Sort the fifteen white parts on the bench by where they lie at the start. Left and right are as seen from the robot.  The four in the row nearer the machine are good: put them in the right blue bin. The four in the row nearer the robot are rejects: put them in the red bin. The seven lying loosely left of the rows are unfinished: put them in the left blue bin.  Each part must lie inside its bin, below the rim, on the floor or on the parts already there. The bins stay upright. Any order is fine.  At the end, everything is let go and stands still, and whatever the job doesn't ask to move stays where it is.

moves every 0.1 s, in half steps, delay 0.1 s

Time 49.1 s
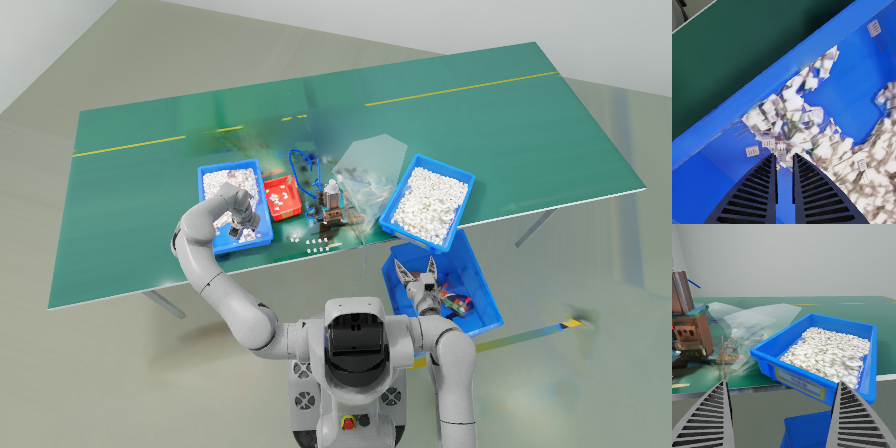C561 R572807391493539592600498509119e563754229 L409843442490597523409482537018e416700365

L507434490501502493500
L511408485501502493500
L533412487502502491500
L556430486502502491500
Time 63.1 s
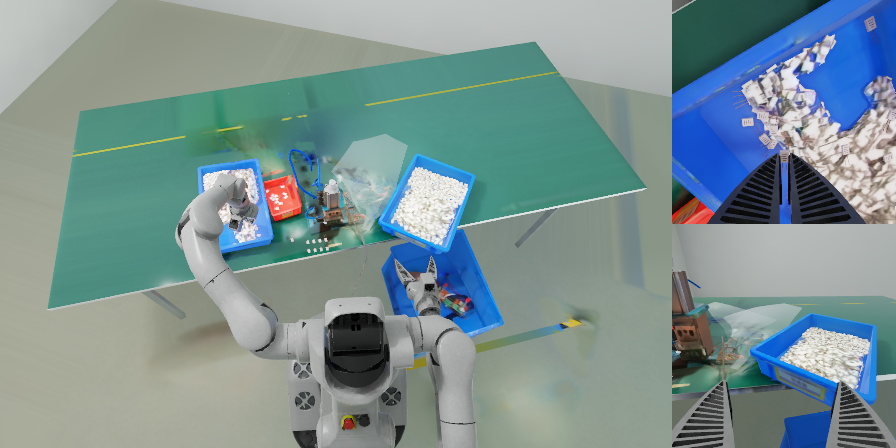C561 R572807391493539592600498509119e563754229 L408838447491597524404485525008e422697368

L500526500500496500514
L501508501500498500512
L500500503501500499507
hold
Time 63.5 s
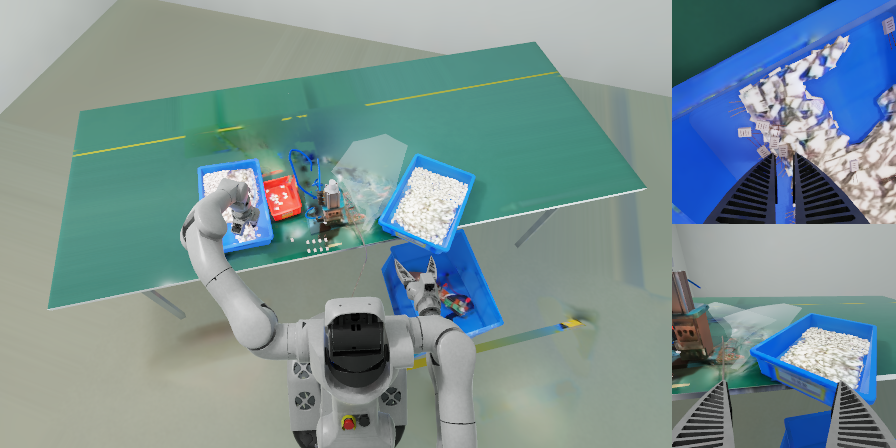C561 R572807391493539592600498509119e563754229 L408843447490597523404484523019e423701369

hold
hold
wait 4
L501484496497496500500
L503466494496492499500
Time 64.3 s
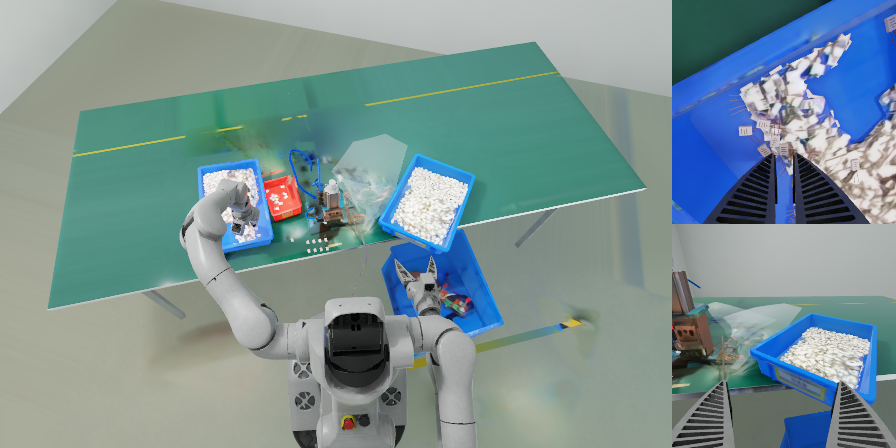C561 R572807391493539592600498509119e563754229 L408843447491597524404485523019e423701369

L508432491496484496500
L514406488494478495500
L533412484494476495500
L553432480494476495500
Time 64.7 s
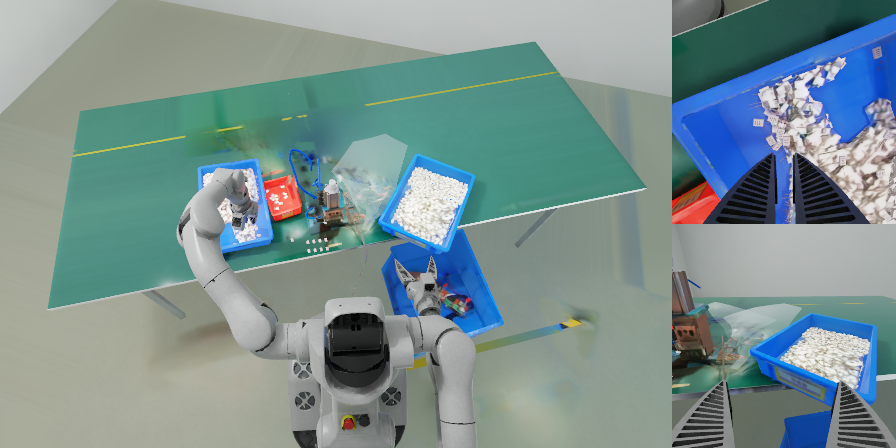C561 R572807391493539592600498509119e563754229 L411830444491598518401489511019e424694367

L591464472493476493500
L617486466491474495500
L627496467491474495500
L626498466493476493500
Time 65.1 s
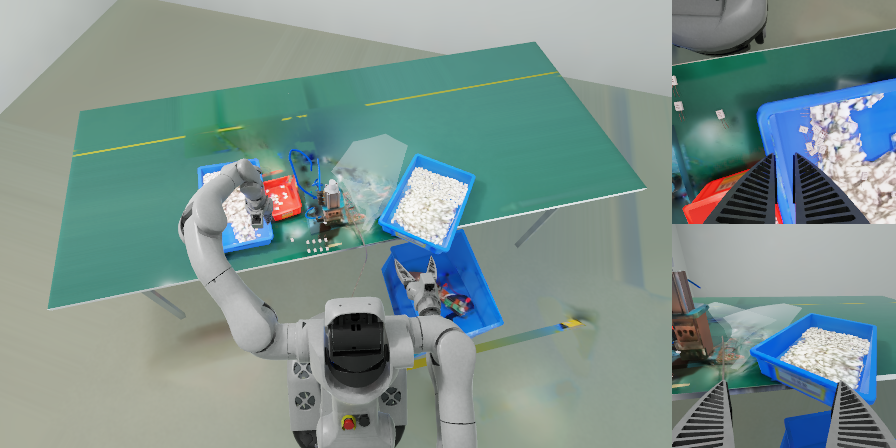C561 R572807391493539592600498509119e563754229 L430824438493599511401494491019e427689367

L608508471494478495500
L589514476493480496500
L557544485493480496500
L533574487493478496500
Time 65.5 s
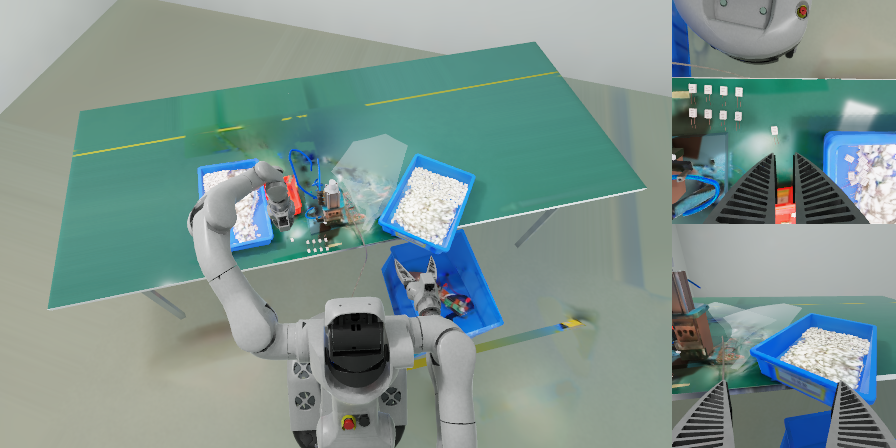C561 R572807391493539592600498509119e563754229 L450826432496600505403498475019e433688369

L514588491493480496500
L505588494493484496500
L505564494496490496500
L507542493
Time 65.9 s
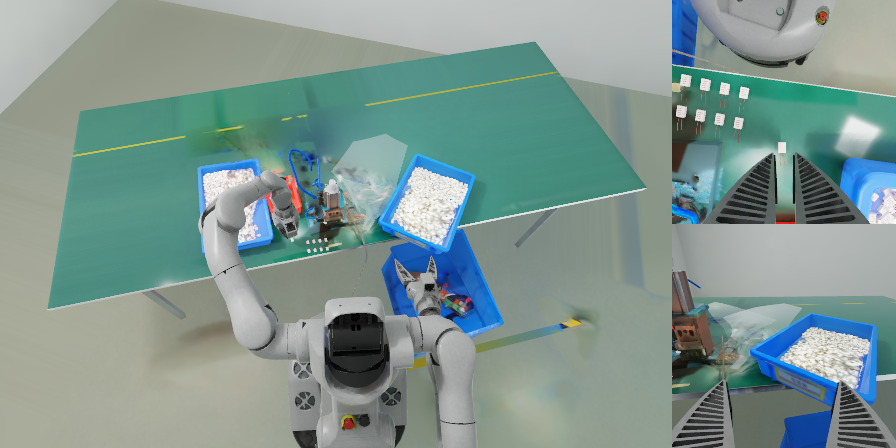C561 R572807391493539592600498509119e563754229 L452841431498600501407499464019e436698374

L507518498
L503506500
hold
L504502501
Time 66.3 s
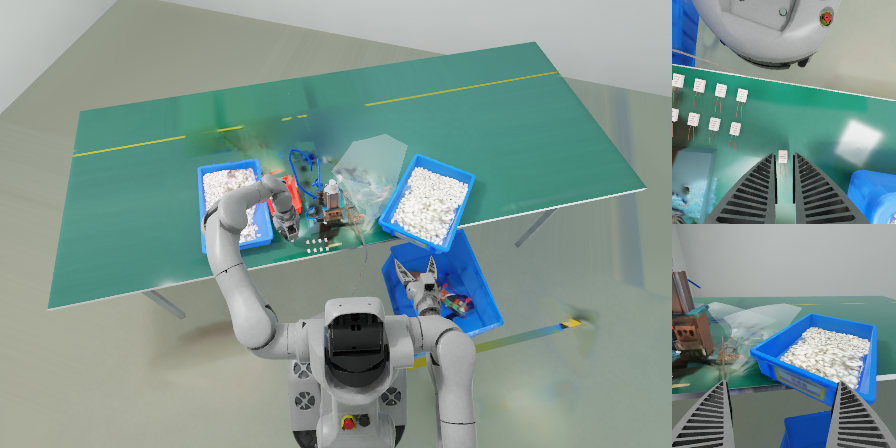C561 R572807391493539592600498509119e563754229 L453845431499600501407499462019e436701375

L504502501
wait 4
L500506500
L500512500
L500514500
L500514500
L500510500
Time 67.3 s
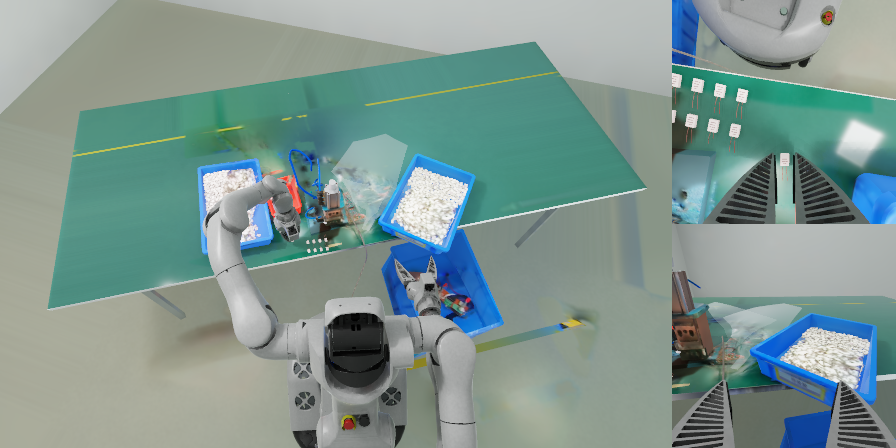C561 R572807391493539592600498509119e563754229 L453847431499600500407500463019e437703375

L500508500
L500504500
hold
L499502501500500500495
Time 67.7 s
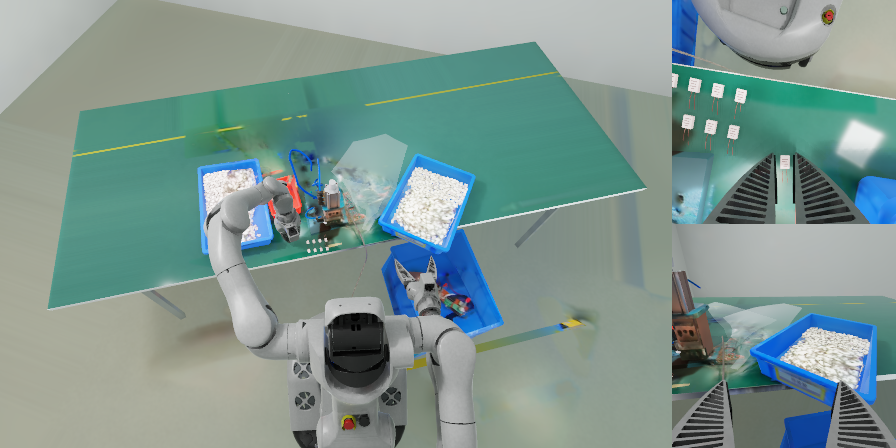C561 R572807391493539592600498509119e563754229 L453849431499600501407499462019e437704376

L500502500500500500495
L500500500500502500495
L501500499500502500495
L501500499500500500495
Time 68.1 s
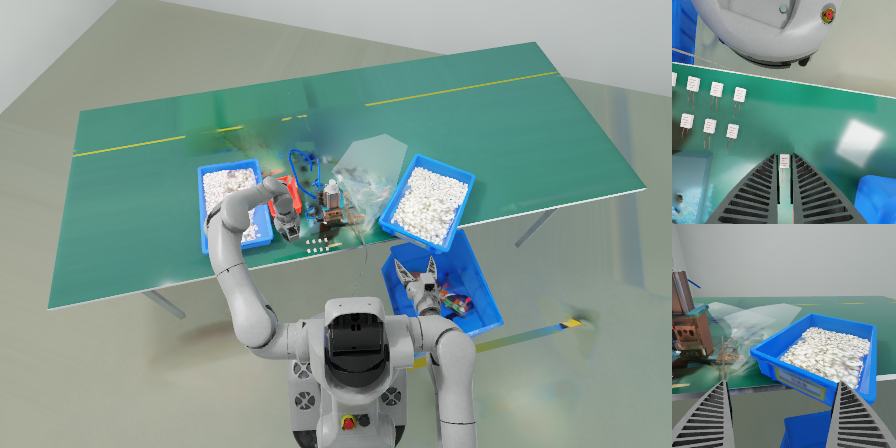C561 R572807391493539592600498509119e563754229 L453849431499600501407499463014e437704376

L500500500500500500495
L500500500500500500495
L500500500500500500495
L500500500500500500495
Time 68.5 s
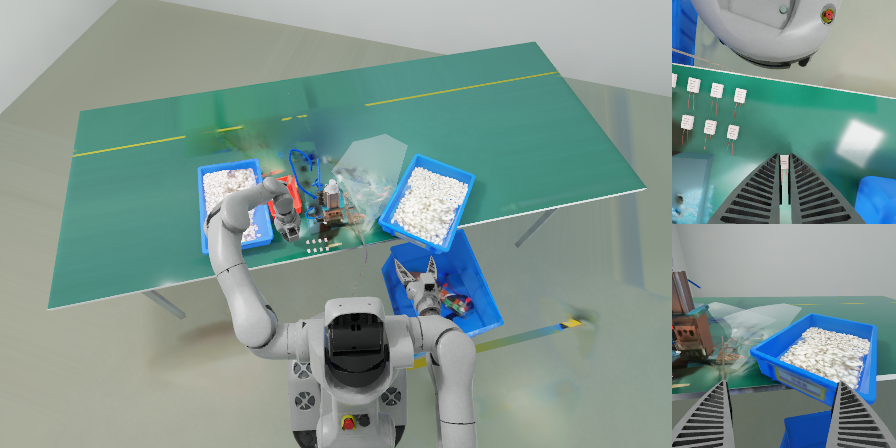C561 R572807391493539592600498509119e563754229 L453849431499600501407499463008e437704376

L500500500500500500495
L500500500500500500507
hold
hold
hold
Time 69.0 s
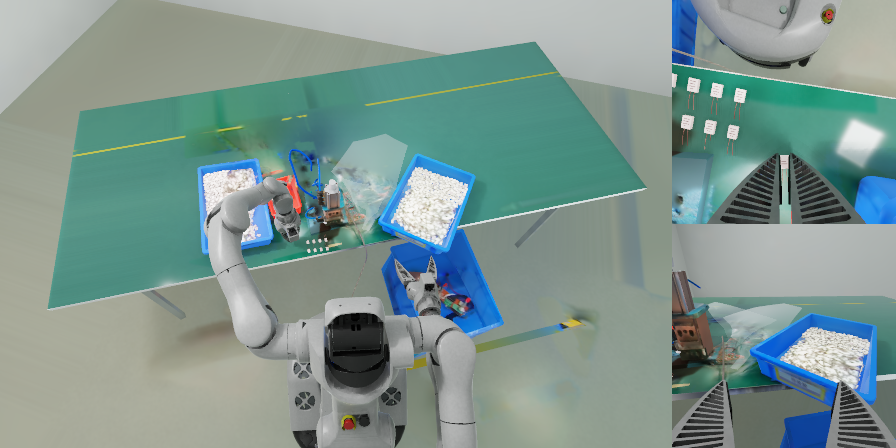C561 R572807391493539592600498509119e563754229 L453849431499600501407499463009e437703376

L500482500
L500464500
L497424500503500503500
L499394499506502503500
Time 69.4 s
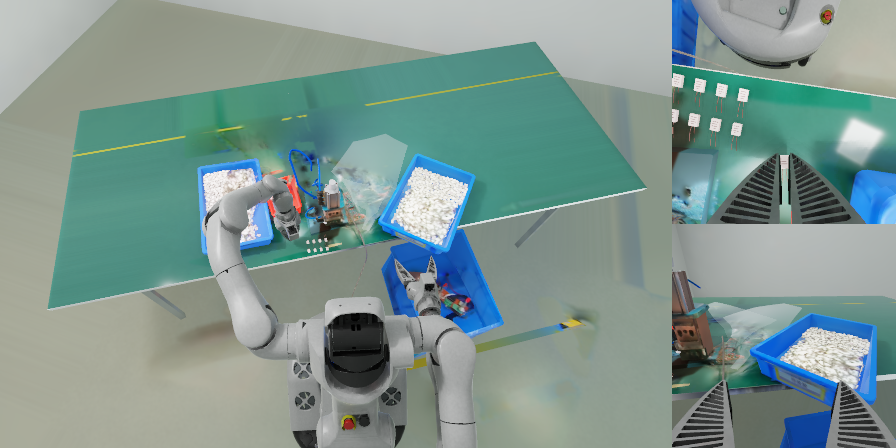C561 R572807391493539592600498509119e563754229 L453844431499600501407499464009e436700374

L482396505509502502500
L466412507507502504500
L429446503509502505500
L400470501509504505500
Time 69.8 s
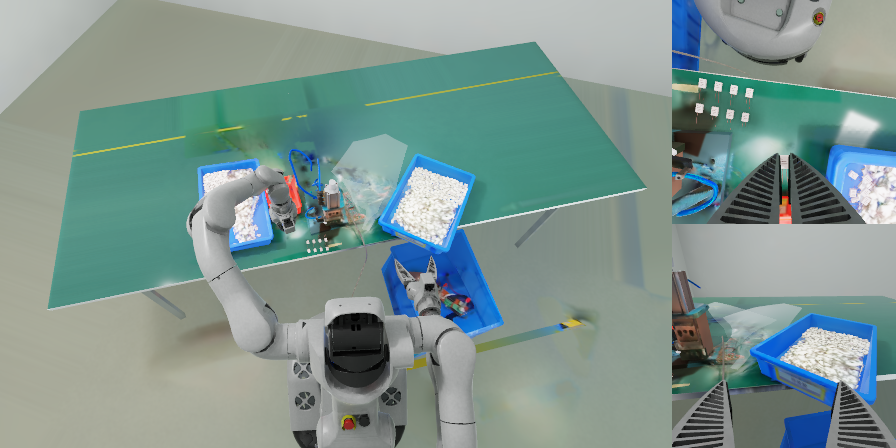C561 R572807391493539592600498509119e563754229 L449826431497600506406499466009e431687368

L377486499510504504500
L363492502510504504500
L368500499509504502500
L374502502509502502500e432520459
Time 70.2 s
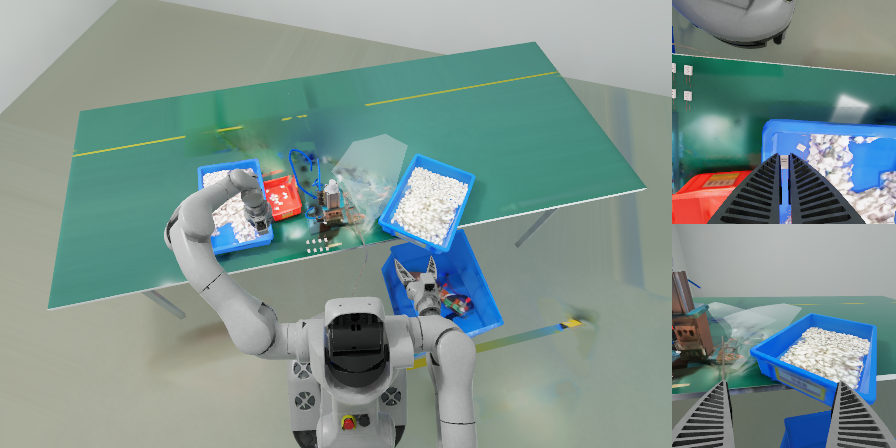C561 R572807391493539592600498509119e563754229 L427824432493599512405497469009e421684361

L405526503509502502500e442532472
L432554503507502501500
L463580505507502501500
L480594507507502504500
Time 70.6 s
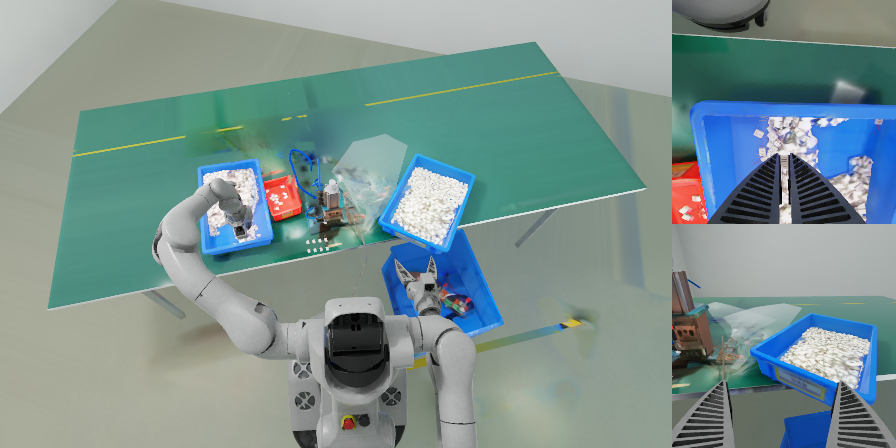C561 R572807391493539592600498509119e563754229 L407828433491598519404497472009e411689356

L492578500
L497554497e490538508
L497524500501500501514e490522499
L490516488499498501512
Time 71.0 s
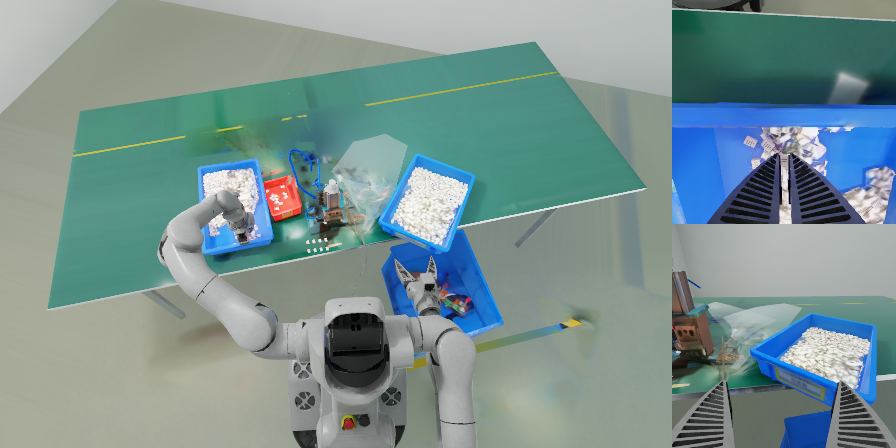C561 R572807391493539592600498509119e563754229 L405841436490597524404497474009e410698359

L493504496500500500507
L496500502
L496500499
L496500499
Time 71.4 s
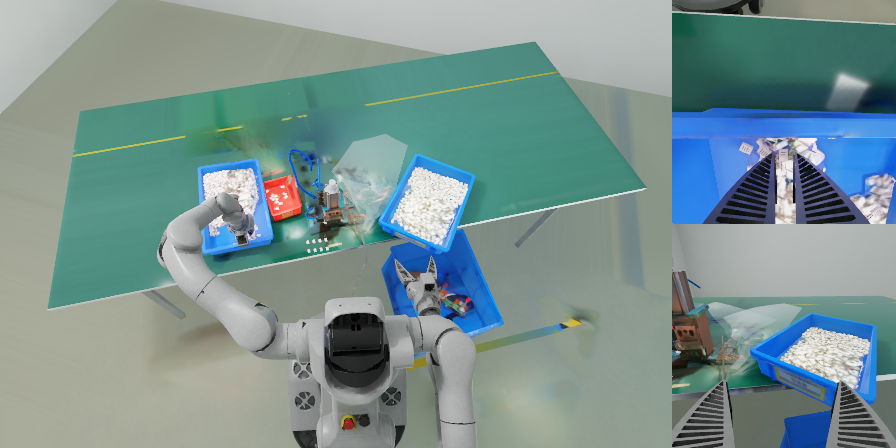C561 R572807391493539592600498509119e563754229 L405843435490597523404497474019e409699359

L497500497
hold
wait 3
L500486497
L501470496497500500500
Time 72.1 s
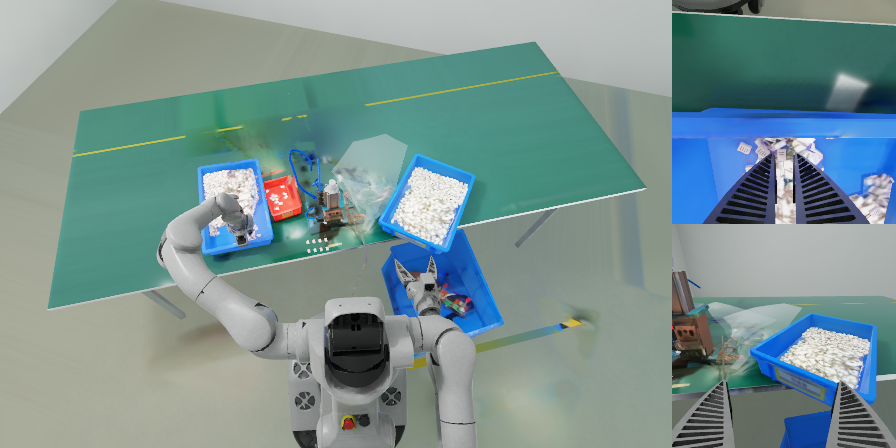C561 R572807391493539592600498509119e563754229 L404843435490597523404497473019e409698358

L507436493496502499500
L514410488494502497500
L533414487494502497500
L550432486494502497500
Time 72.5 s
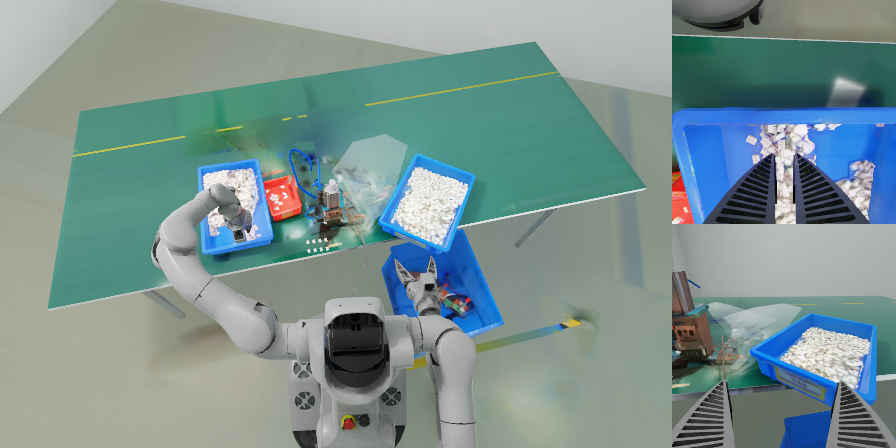C561 R572807391493539592600498509119e563754229 L406831432491598520403496475019e409692355

L584460482493504496500
L612478481493506496500
L629492480494506497500
L633498478494504497500
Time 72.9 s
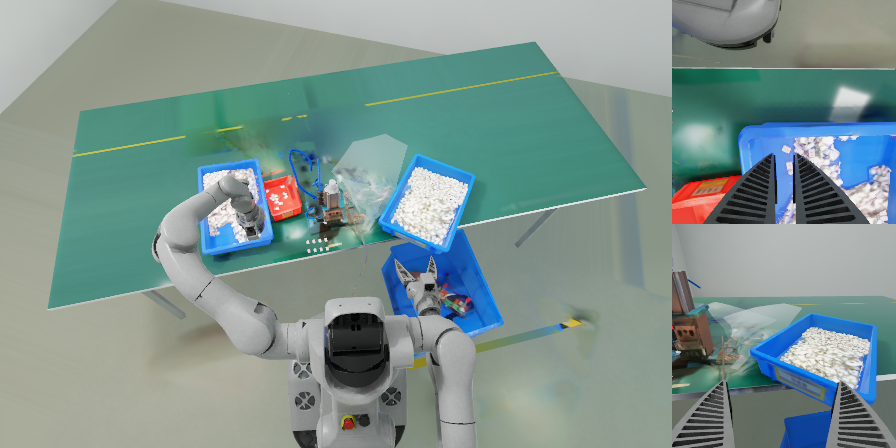C561 R572807391493539592600498509119e563754229 L420824428493599515403497477019e411686355

L636500475491504498500
L635502474491504498500
L630504473491506498500
L625504473491506498500
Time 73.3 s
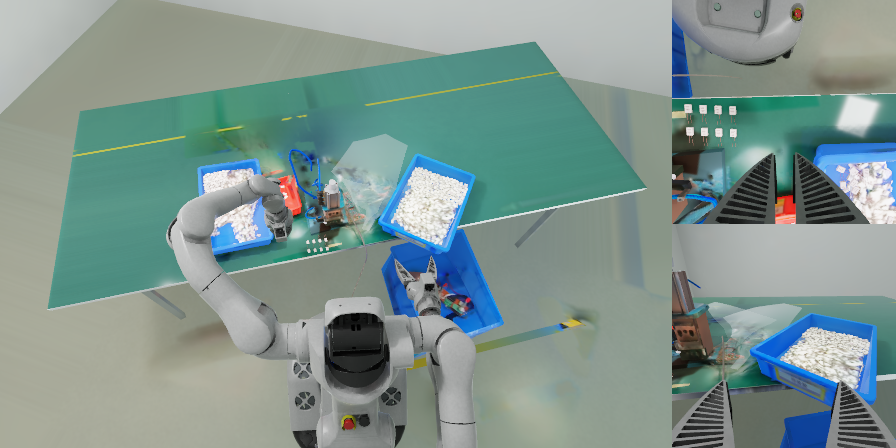C561 R572807391493539592600498509119e563754229 L448823424496599510402498480019e421683360

L602516477493504499500
L580528481493502499500
L552556485493502499500
L529578492493504499500
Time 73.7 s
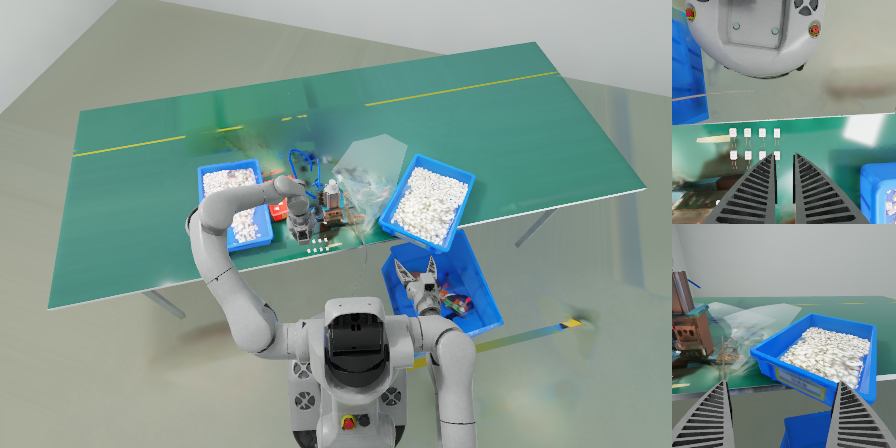C561 R572807391493539592600498509119e563754229 L469827419498600505401499483019e432686367

L515584495494502497500
L510580495494502497500
L507558495
L505538494
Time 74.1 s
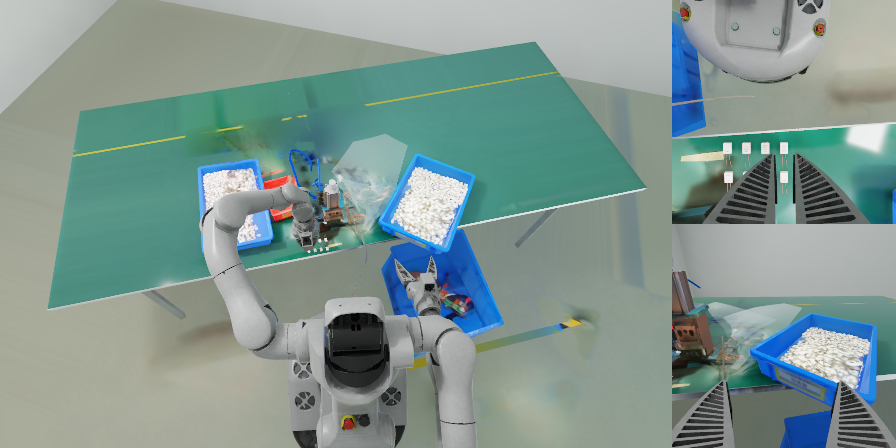C561 R572807391493539592600498509119e563754229 L471840419499600502401499484019e436695373

L504518498
L504506501
L503502503
L503500503
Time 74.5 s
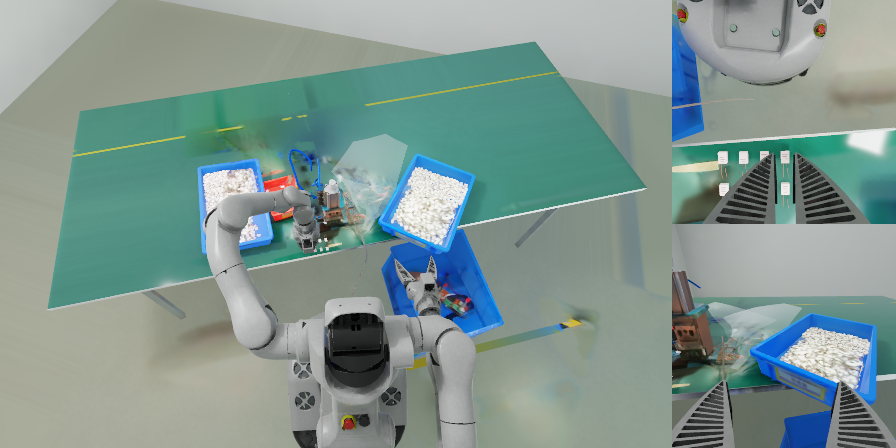C561 R572807391493539592600498509119e563754229 L472845418499600501401499485019e437698374

L503500503
L503500503
L503500503
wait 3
L500506500
L499512499
L497514497
L497514497
L496512499
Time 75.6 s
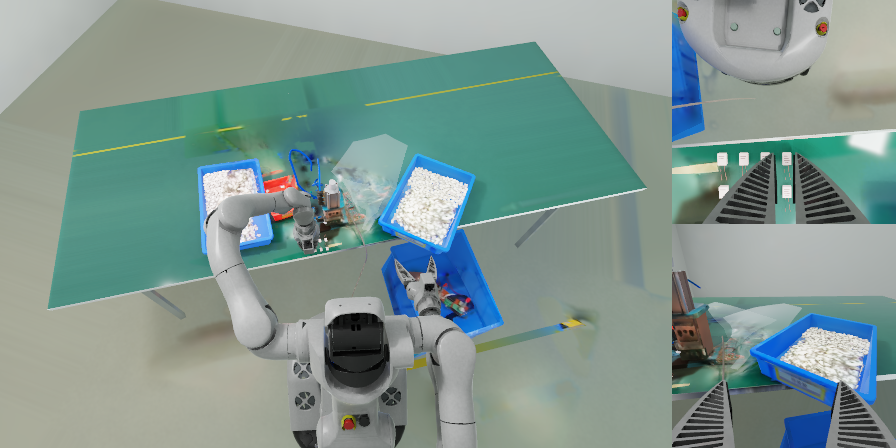C561 R572807391493539592600498509119e563754229 L472847418499600501401499485019e437699374

L496510499
L496506499
L496504499
L496504499
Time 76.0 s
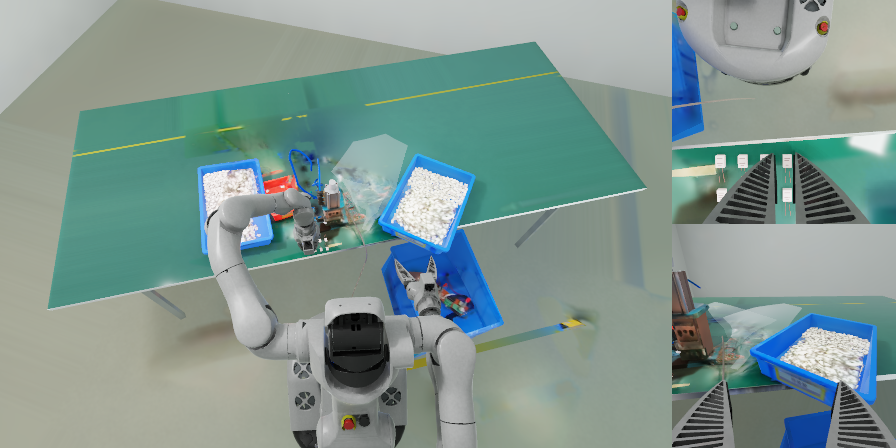C561 R572807391493539592600498509119e563754229 L472848418499600501401499485019e437700375

L496504499
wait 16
L499500499500500500495
L500500500500500500495
L500500500500500500495
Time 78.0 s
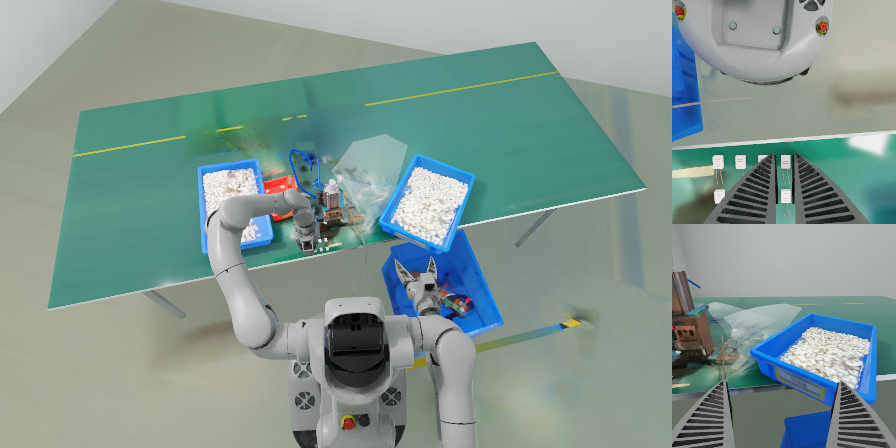C561 R572807391493539592600498509119e563754229 L472849418499600501401499485016e438700375

L499500499500500500495
L499500499500500500495
L500500500500500500495
L500500500500500500495
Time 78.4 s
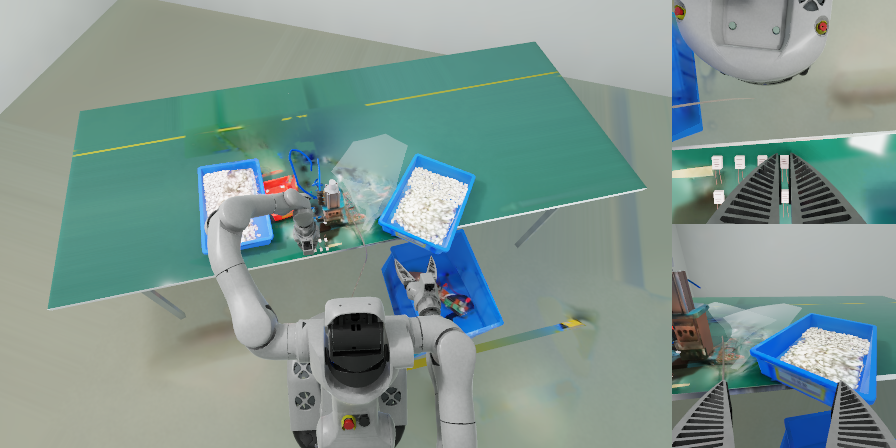C561 R572807391493539592600498509119e563754229 L472849418499600501401499485009e437700375

L500498500500500500495
L500498500500500500495
L500500500500500500495
L500500500500500500507
hold
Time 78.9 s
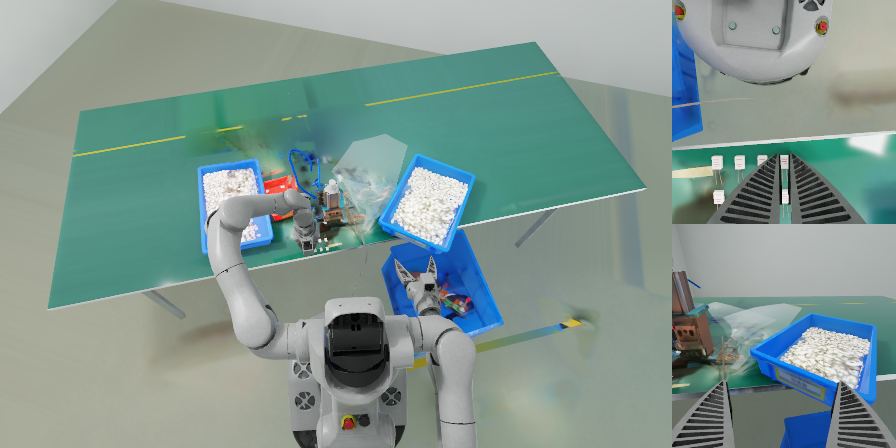C561 R572807391493539592600498509119e563754229 L472849418499600501401499485008e437700375

hold
hold
L496484499
L491470498
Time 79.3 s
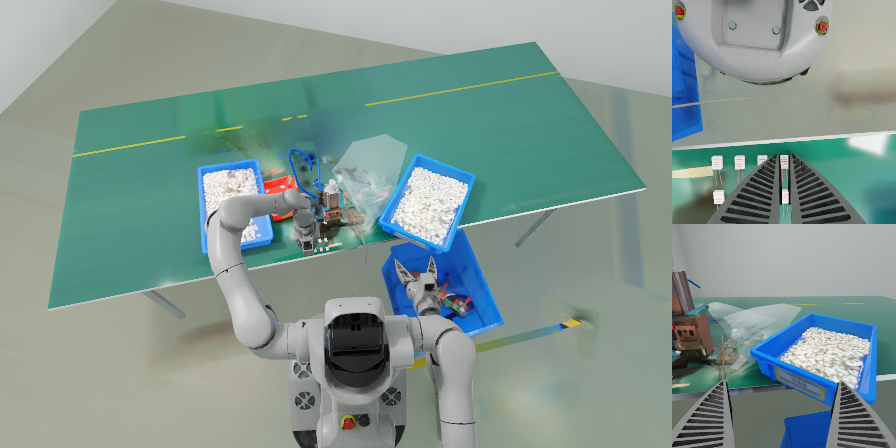C561 R572807391493539592600498509119e563754229 L472848418499600501401499485009e437699374

L479436497504498498500
L473410494507498498500
L471410514511496499500
L470422530514496499500
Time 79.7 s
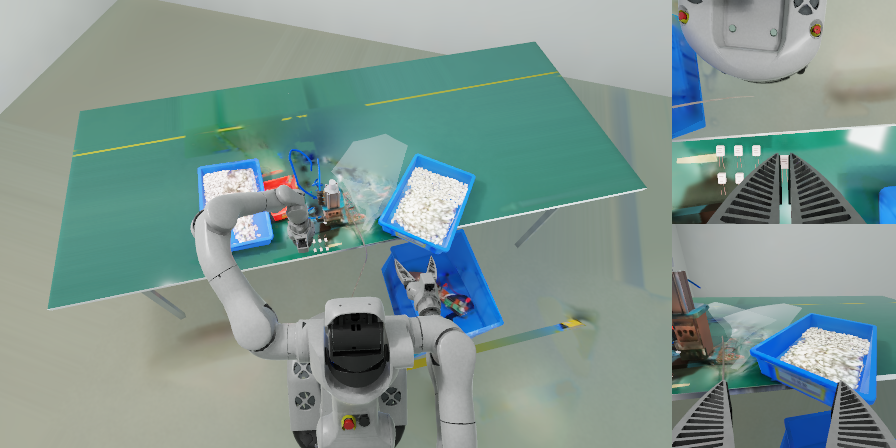C561 R572807391493539592600498509119e563754229 L468838417499600503401500485009e432692370

L460446561514496499500
L455464591515496498500
L451484610515496498500
L450494620517496499500
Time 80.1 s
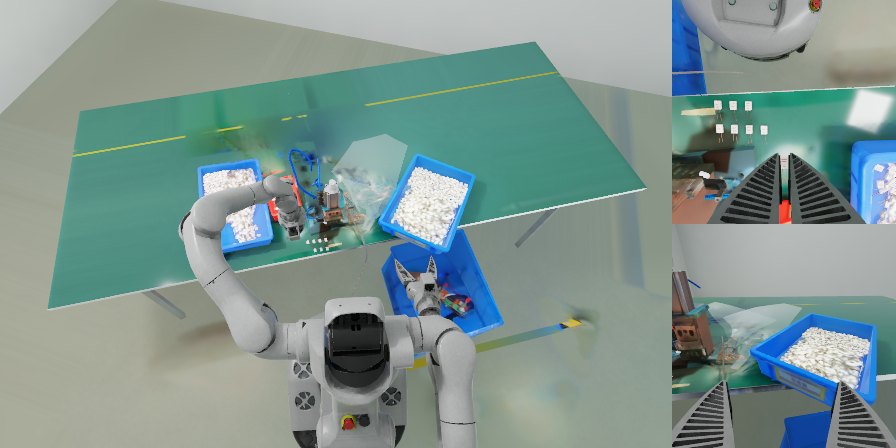C561 R572807391493539592600498509119e563754229 L459826431500599515402503482009e427687366

L452502624517496499500
L453506623517496496500
L455510615515496498500
L457514610514496499500
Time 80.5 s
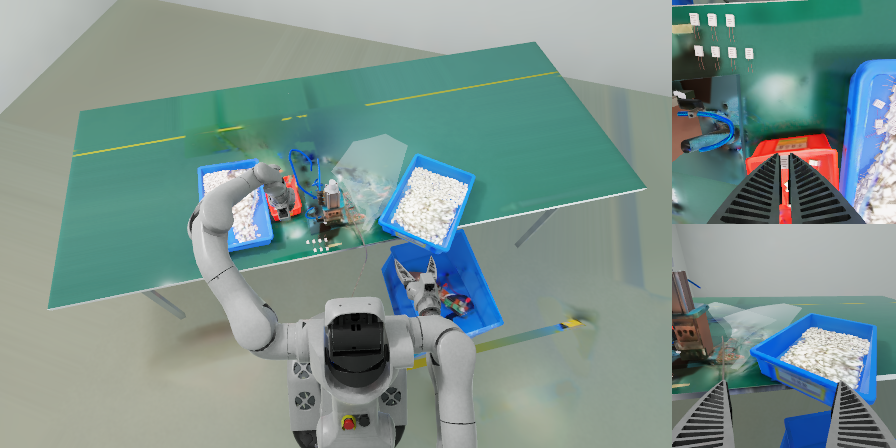C561 R572807391493539592600498509119e563754229 L448825458500596528402506479009e430694370

L470536589514496499500
L481558569514496499500
L492576547513498498500
L500584533511498497500
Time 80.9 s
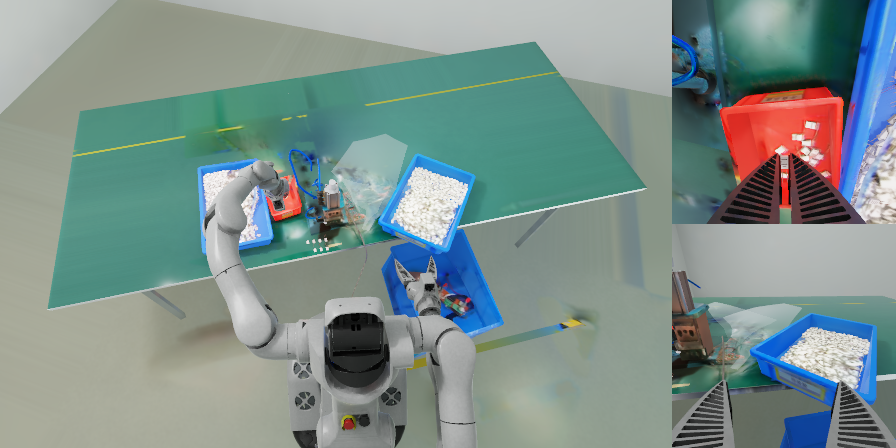C561 R572807391493539592600498509119e563754229 L442831474500593537403509477009e435703375

L504566517507498498500
L505546510506498500500
L506520505503500500514
L506508500500500500512
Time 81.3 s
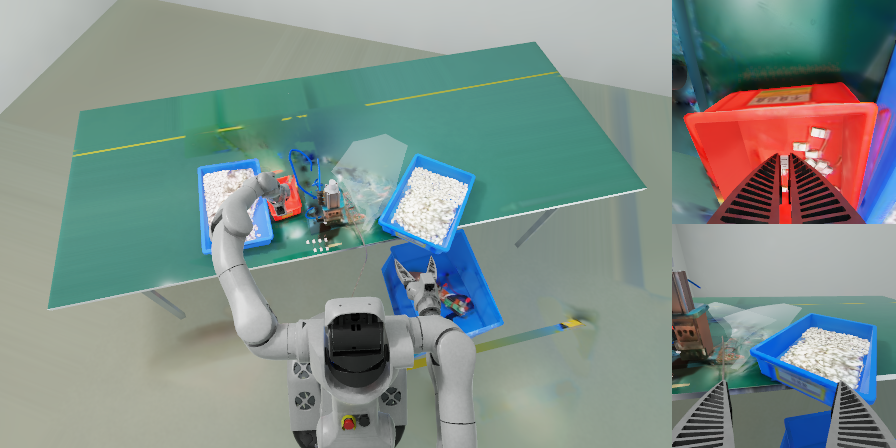C561 R572807391493539592600498509119e563754229 L441843479500590543403511476011e437713377

L506502500500500500507
L503500500
L503500500
hold
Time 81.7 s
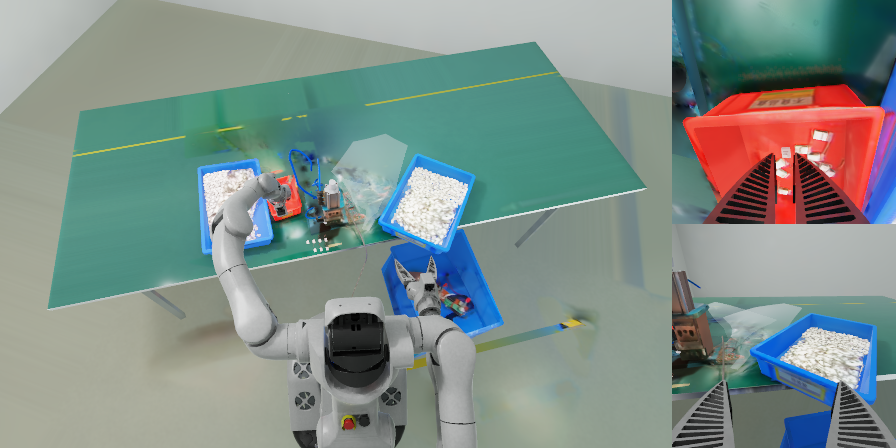C561 R572807391493539592600498509119e563754229 L442844479500590543403511477019e437713377

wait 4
L501486496497502500500
L501470490
L502436480492502500500
L503412467487502499500
L513418450486502501500
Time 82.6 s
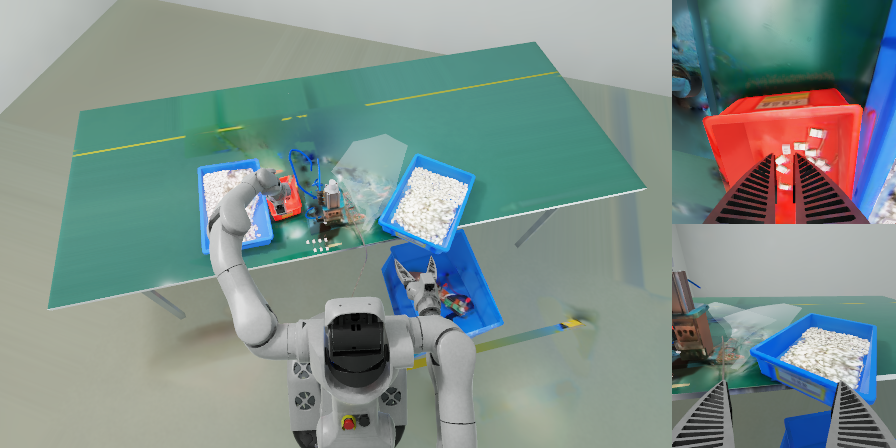C561 R572807391493539592600498509119e563754229 L442837475500592539403509477019e435708376

L524436432486504501500
L538464405484504499500
L543482385484504499500
L547490377483504501500
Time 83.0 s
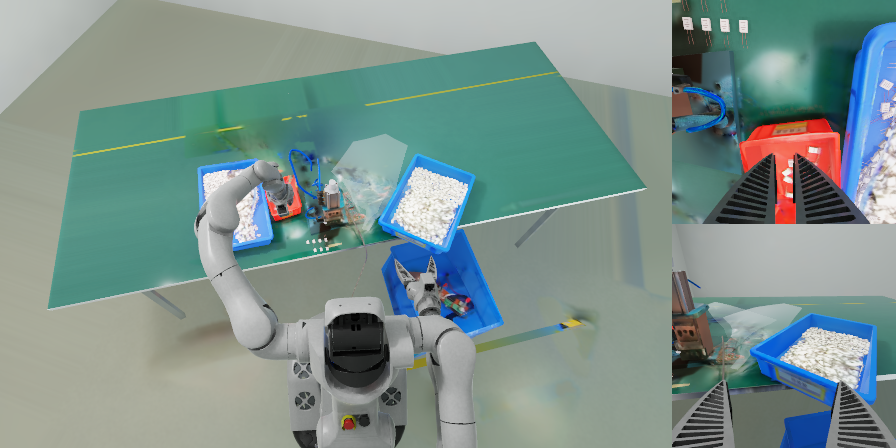C561 R572807391493539592600498509119e563754229 L449827459500596528402506479019e431696371

L549490377483504501500
L555496380483504501500
L561500382483502501500
L566508403486502501500
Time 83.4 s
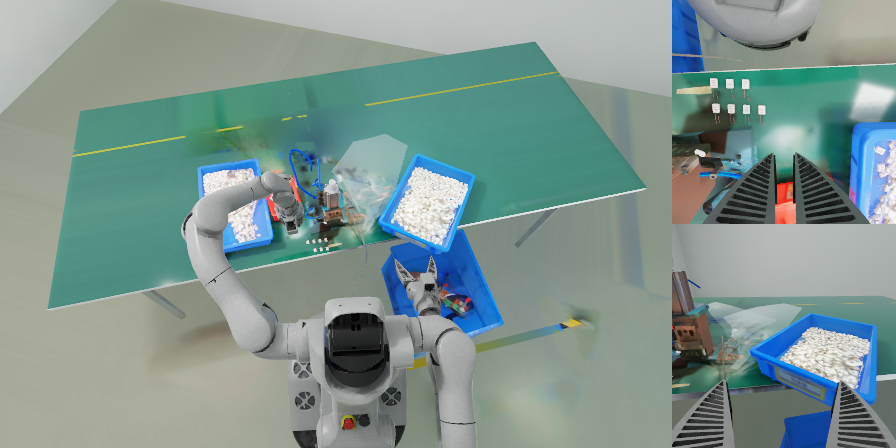C561 R572807391493539592600498509119e563754229 L458827436500599517402503481019e427688366

L570518423487504502500
L563538452487504502500
L551560471486504501500
L536574487489502501500
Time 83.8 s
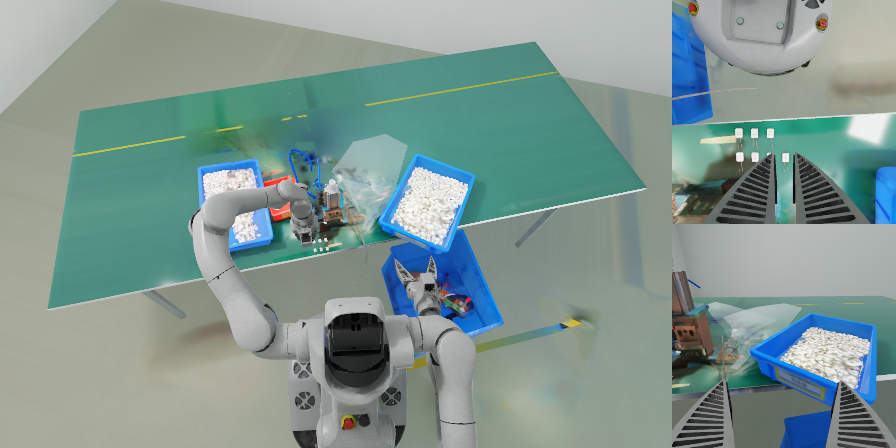C561 R572807391493539592600498509119e563754229 L473832420499600506401500483019e432689369

L531576490489502501500
L524558495493502499500
L518538495
L510516498
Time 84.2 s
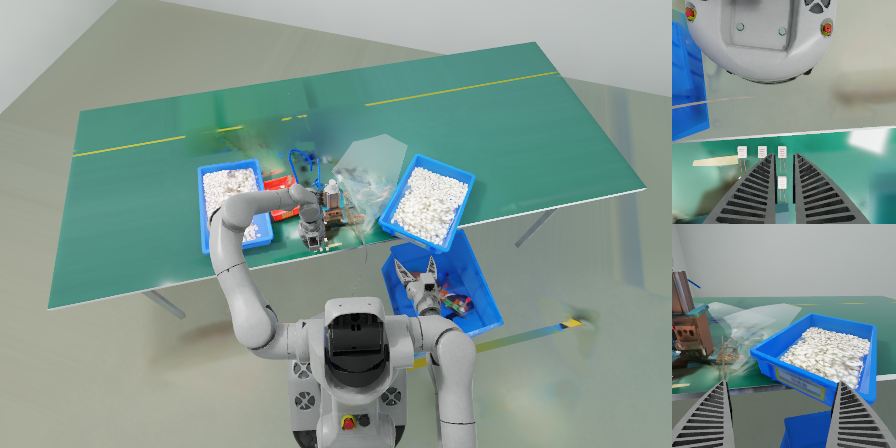C561 R572807391493539592600498509119e563754229 L478844419499600501401499484019e440698375

L504506501
hold
hold
hold
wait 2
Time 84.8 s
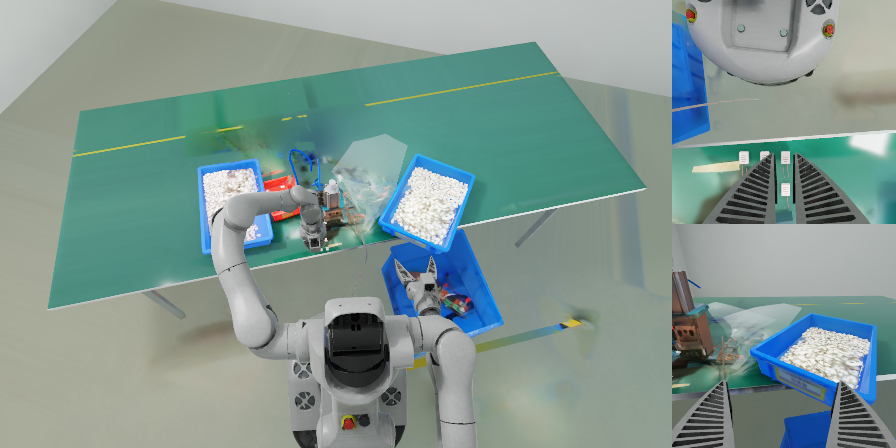C561 R572807391493539592600498509119e563754229 L478845419499600500401499485019e440699375

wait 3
L499506499
L499512499
L497514497
L496514499
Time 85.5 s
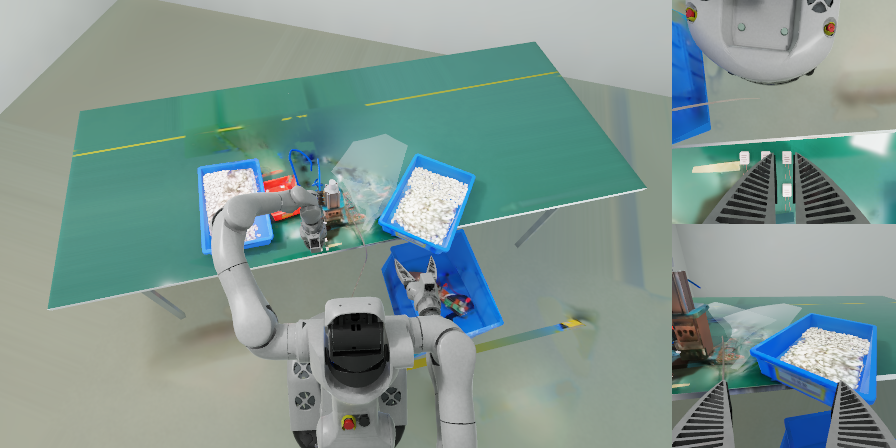C561 R572807391493539592600498509119e563754229 L479847419500600501401500485019e441700376

L496512499
L494510497
L494506497
L496504499
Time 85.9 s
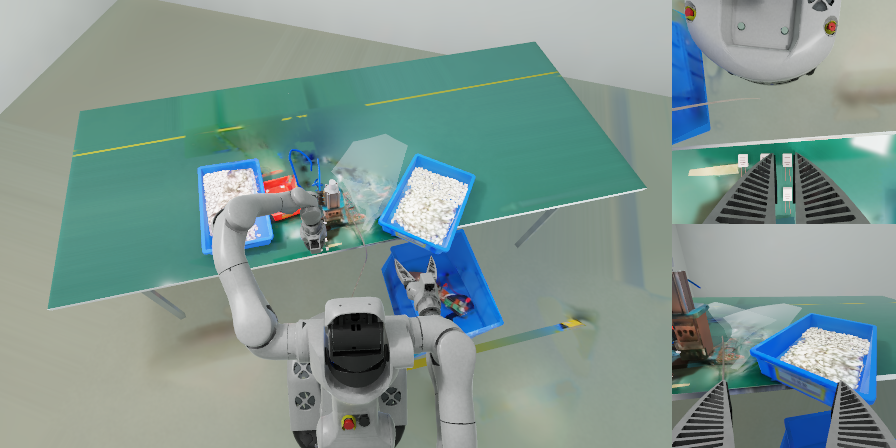C561 R572807391493539592600498509119e563754229 L479848419500600501401500485019e441701376

L496504499500498500495
L497504497500498500495
L497502497499500501495
L499500499500500500495
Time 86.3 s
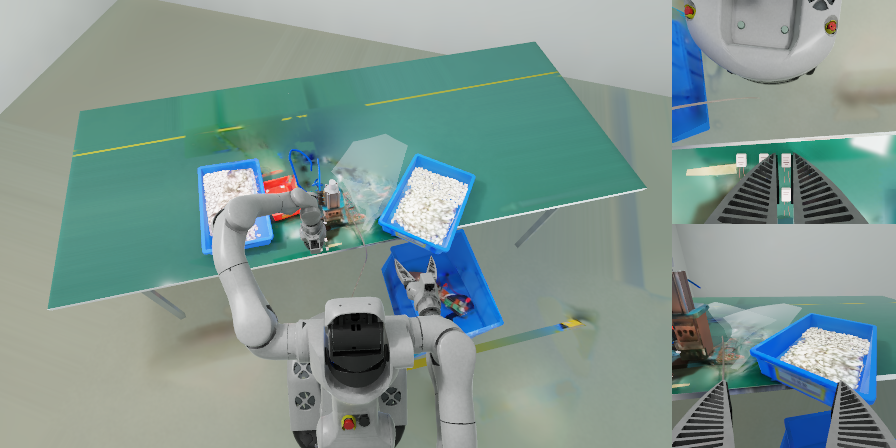C561 R572807391493539592600498509119e563754229 L478849419500600501401500484014e441702376

L498500496500500500495
L500500497500500500495
L499500501500500500495
L499500501500500500495
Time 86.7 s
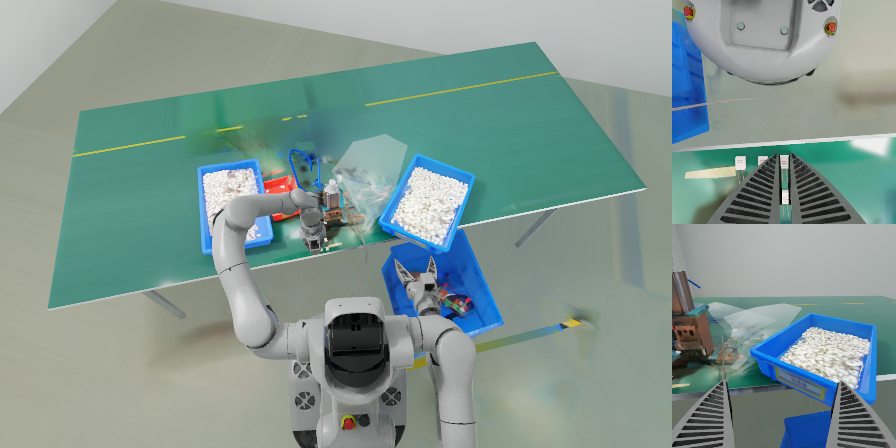C561 R572807391493539592600498509119e563754229 L478849419500600501401500484009e441702376

L500500500500500500495
L500500500500500500507
hold
hold
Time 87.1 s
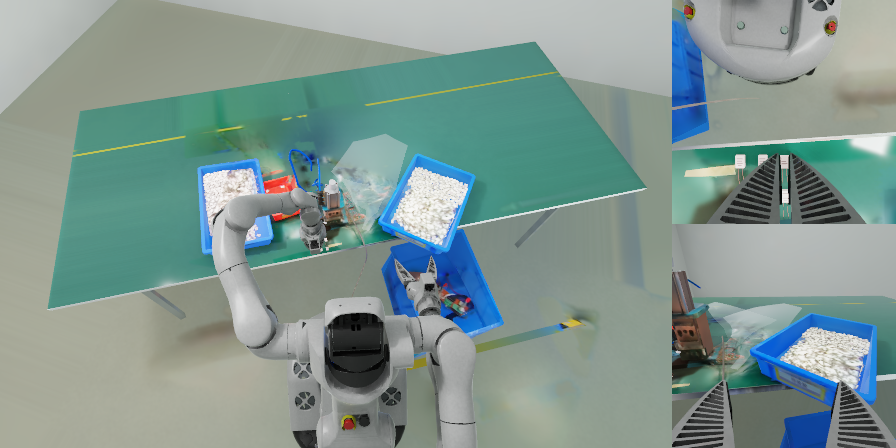C561 R572807391493539592600498509119e563754229 L478849419500600501401500484009e441701376

hold
hold
L496484499
L491468498
L480434498504500501500
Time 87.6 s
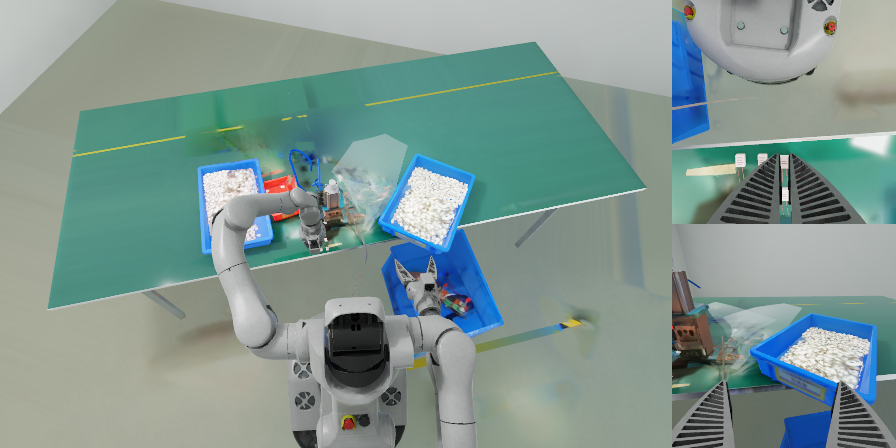C561 R572807391493539592600498509119e563754229 L478847419500600501401500485009e439700375

L471408496508498500500
L464408513513496498500
L456422528513494498500
L438448560514494499500
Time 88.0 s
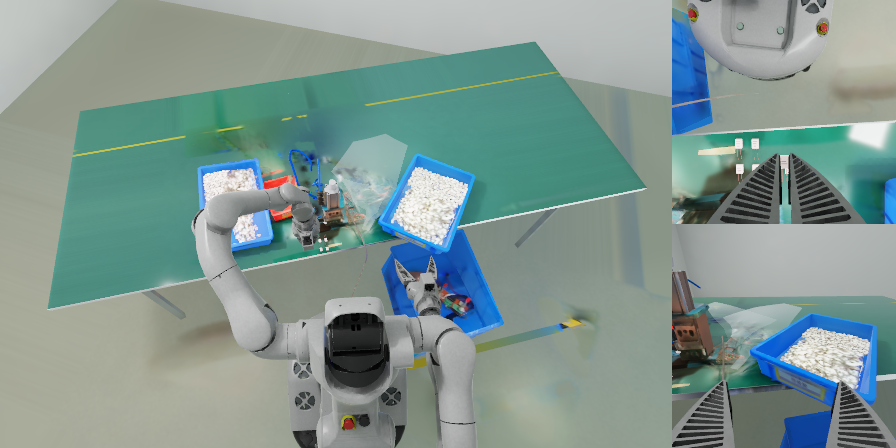C561 R572807391493539592600498509119e563754229 L472832419500600506401501484009e432689369

L425466580517496499500
L431482605518496498500
L443490622518494498500
L454498628517494499500
